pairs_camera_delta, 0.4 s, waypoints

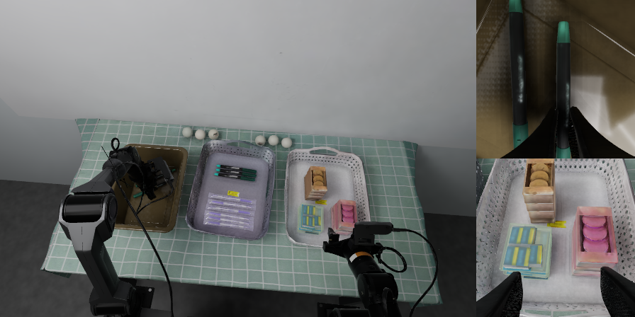R 288 204 824, -1 -27 96, 100 3 1, 61. L -292 98 1038, 13 42 90, 47 77 -43, 9. Camera 980, 2 -49 -87

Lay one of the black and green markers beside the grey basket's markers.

R: position x=+0 y=+0 z=+0 rotation rx=+0.0 ry=+0.1 rz=-0.1 grip=+1 | L: position x=+1 y=-15 z=-27 rotation rx=+1.4 ry=+0.1 rz=+0.2 grip=-9
